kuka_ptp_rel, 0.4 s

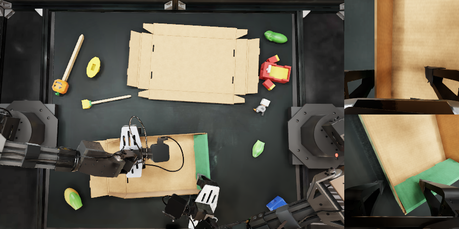R joints 36 29 6 -30 66 66, -163 -75 32, 41 17 -90, 89 -29 35, 67. L joints -14 13 32 23 41 -35, -35 110 18, 19 -18 -96, -98 -10 -17, 65. Camera 1 3 847, 7 0 -100, 1 -100 0

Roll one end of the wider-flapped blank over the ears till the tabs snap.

R: PTP_REL {A1 -3.19, A2 -2.58, A3 3.88, A4 9.02, A5 -5.80, A6 -19.26}
L: PTP_REL {A1 -0.07, A2 0.01, A3 0.01, A4 0.11, A5 0.02, A6 -0.10}
L: GRIP(67.2)
